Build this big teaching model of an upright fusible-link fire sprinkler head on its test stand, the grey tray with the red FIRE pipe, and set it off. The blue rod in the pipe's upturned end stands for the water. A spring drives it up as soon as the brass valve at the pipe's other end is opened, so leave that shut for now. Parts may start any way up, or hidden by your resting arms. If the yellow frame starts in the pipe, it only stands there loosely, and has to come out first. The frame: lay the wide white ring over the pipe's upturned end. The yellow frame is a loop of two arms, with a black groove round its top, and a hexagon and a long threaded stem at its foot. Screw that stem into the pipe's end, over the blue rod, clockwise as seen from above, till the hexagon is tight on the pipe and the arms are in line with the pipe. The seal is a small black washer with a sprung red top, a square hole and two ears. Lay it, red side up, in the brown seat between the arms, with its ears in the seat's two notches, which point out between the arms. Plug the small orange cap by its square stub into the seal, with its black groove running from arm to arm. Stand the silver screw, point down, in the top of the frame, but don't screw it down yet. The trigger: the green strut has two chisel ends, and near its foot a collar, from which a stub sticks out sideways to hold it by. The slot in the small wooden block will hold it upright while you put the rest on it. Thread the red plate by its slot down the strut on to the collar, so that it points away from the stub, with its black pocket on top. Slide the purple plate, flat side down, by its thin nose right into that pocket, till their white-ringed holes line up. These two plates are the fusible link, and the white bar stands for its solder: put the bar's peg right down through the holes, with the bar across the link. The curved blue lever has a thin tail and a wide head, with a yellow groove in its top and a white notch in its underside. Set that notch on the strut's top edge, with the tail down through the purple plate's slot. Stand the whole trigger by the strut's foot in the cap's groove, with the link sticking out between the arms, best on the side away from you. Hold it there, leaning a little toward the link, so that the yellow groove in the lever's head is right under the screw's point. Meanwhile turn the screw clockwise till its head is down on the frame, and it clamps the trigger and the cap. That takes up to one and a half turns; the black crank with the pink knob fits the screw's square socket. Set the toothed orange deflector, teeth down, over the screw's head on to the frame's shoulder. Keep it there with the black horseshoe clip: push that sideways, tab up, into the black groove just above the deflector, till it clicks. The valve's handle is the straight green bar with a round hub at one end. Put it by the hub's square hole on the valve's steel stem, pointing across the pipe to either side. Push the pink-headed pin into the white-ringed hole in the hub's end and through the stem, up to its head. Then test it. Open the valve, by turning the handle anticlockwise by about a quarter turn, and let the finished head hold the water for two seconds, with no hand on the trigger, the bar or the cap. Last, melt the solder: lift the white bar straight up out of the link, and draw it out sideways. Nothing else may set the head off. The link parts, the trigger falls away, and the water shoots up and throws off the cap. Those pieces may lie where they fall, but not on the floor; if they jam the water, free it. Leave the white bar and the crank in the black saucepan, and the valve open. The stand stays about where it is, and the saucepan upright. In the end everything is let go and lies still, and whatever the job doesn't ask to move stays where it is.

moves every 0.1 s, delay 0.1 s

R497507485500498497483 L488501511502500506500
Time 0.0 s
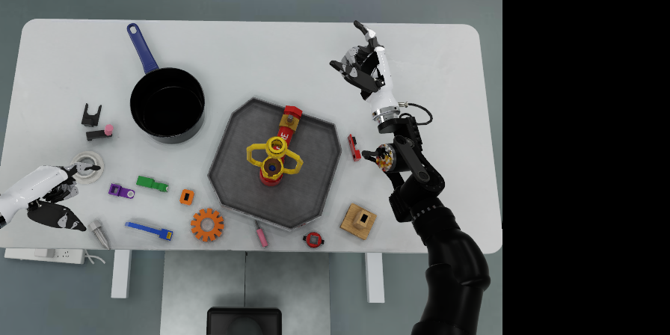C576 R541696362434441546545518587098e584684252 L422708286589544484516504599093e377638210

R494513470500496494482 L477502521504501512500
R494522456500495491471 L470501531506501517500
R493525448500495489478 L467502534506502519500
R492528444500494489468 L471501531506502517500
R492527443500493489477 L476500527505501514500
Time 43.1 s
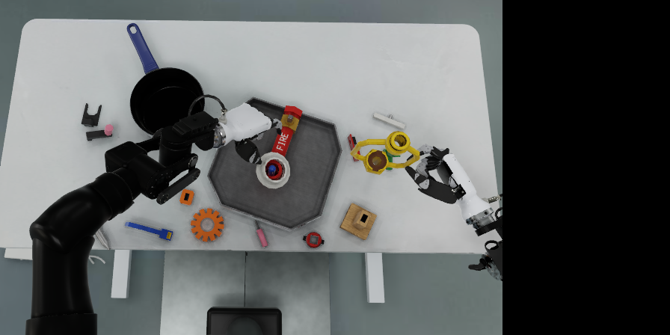C576 R574712305406474523524500597010e615672213 L507737320560571462556497582067e430662266

L499506499
L499506499
L499506499
L499507499
L499506499
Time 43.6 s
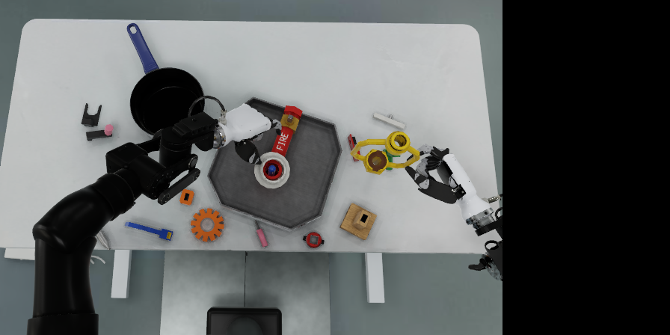C576 R574712305406474523524500597010e615672213 L507739321560571462556497582067e430664266

L499506499
L499506499e498508499
L499507499e498508499
L498507499
L499504499
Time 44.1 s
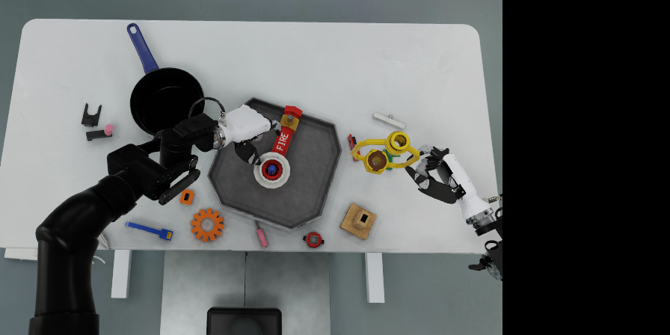C576 R574712305406474523524500597010e615672213 L506740321560571462557497582067e430666266

L500502498
L500502498
L500502498
L499502499
L499502499
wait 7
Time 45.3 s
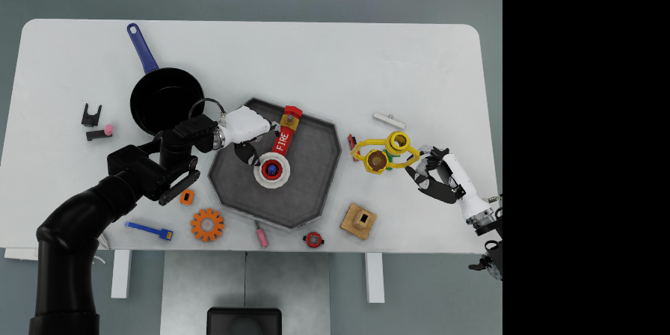C576 R574712305406474523524500597010e615672213 L506741320559571462557497582067e430667266

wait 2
L501495507499494497500
L501489514498489494500
L504490516497485492500
L506495515496483492500
L511501509495483492500
L515504505495484492500
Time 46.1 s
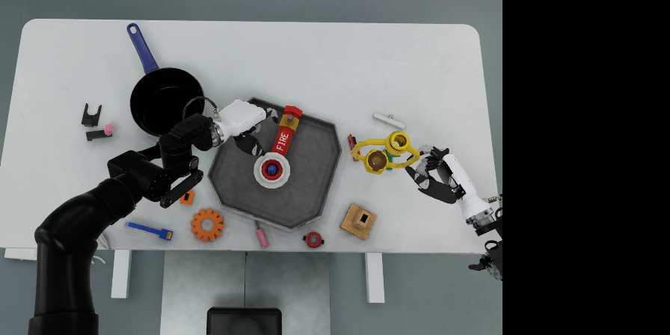C576 R574712305406474523524500597010e615672213 L508738328576561477532495594067e429669265

L512504499497491495500
L506502498499498499500
L502499500
L501498501
L501498501
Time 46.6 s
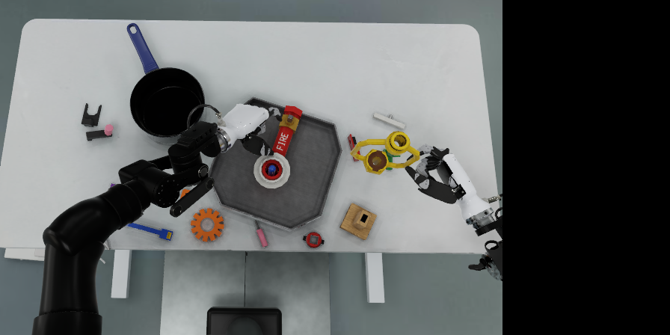C576 R574712305406474523524500597010e615672213 L511739328579558481525497597067e430672265

L501498501
L501498501
L501498501
L501498501
L501498500
L501498500
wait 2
L500501501
L500503501
L500504500
L501504498
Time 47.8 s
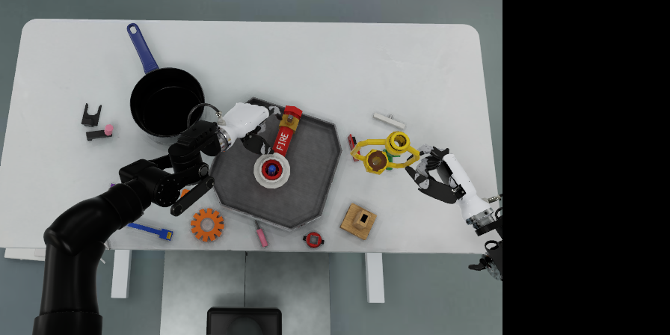C576 R574712305406474523524500597010e615672213 L511740328580558481525496597067e431672265

L500505499
L500505499
L500506499
L500505499
L500506499
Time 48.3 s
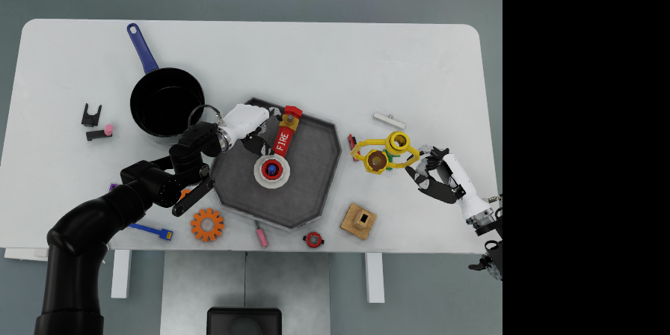C576 R574712305406474523524500597010e615672213 L511741328580557481525496597067e431673264

L500506499
L500507498499500500500
L499506498
L499504498
L500503498
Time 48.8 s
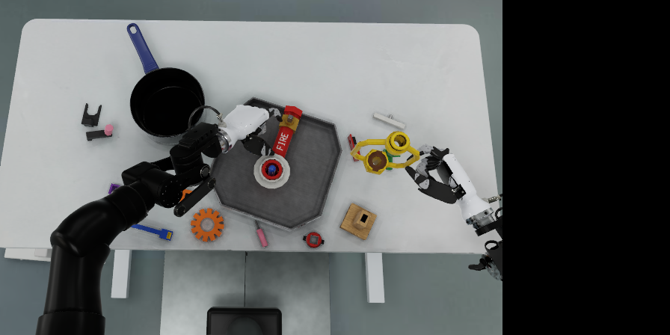C576 R574712305406474523524500597010e615672213 L511743328580557482525497597067e432674264

L500503499
L499503499
L499502498
L499502498
L499502499
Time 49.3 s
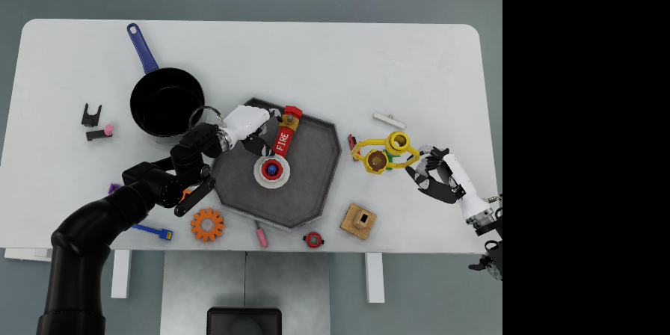C576 R574712305406474523524500597010e615672213 L511743328580557481525497597067e432674264

L498502500
L498502500
L498502500
L498502500
L498502500
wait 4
R485498500 L493495502
R470497501 L487490504
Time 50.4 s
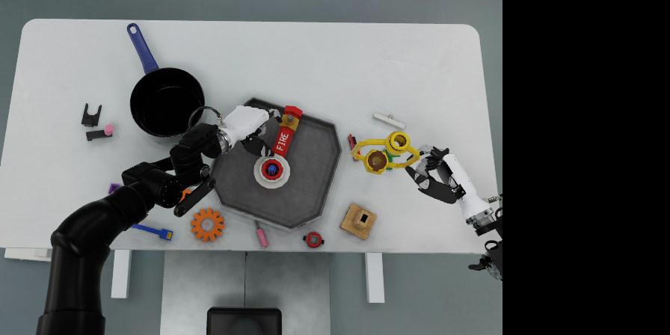C576 R572712305406474524525500597010e615672213 L510743328580557481525497597067e430673264

R454495501500501501495 L477484506
R447494501 L472482505
R441493499499501501495 L461483501501498501500
R441493500e493520505 L453484495501498503500
R440492500500500502495e490525510 L443484493501498505500
